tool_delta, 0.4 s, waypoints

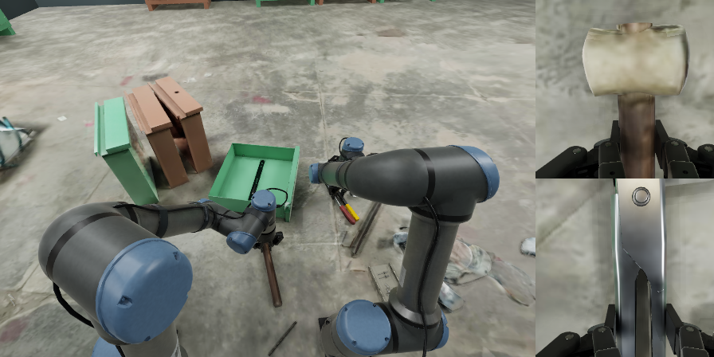R 317 895 710, -1 100 -1, 96 1 27, 42. L -21 887 442, 0 100 -1, 98 0 18, 29. Camera 912, -1 74 68, 100 1 0

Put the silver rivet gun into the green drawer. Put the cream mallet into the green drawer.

R500500499500500500460 L500500361500500500471
